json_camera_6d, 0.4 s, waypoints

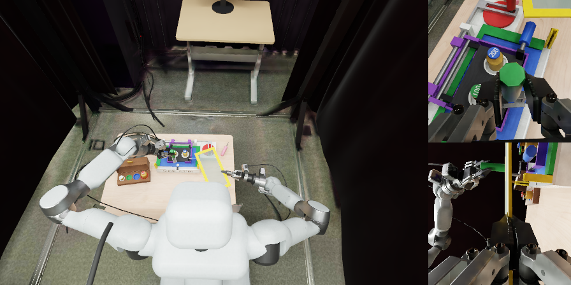R 49 170 1333, -98 -21 5, -5 42 90, 3. L -237 58 1321, 60 14 79, 40 80 -45, 20. Camera 1366, 2 -51 -86
{"right": {"position": [0.049, 0.170, 1.333], "rotation": [0.214, -0.880, 0.424, -0.048, 0.424, 0.904], "gripper": 0.003}, "left": {"position": [-0.237, 0.058, 1.321], "rotation": [0.690, -0.589, -0.422, 0.403, 0.796, -0.452], "gripper": 0.020}}

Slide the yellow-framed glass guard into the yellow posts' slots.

{"right": {"position": [-0.100, 0.096, 1.296], "rotation": [-0.013, -0.983, 0.184, 0.139, 0.180, 0.974], "gripper": 0.000}, "left": {"position": [-0.326, 0.179, 1.301], "rotation": [0.676, -0.613, -0.410, 0.439, 0.781, -0.445], "gripper": 0.007}}
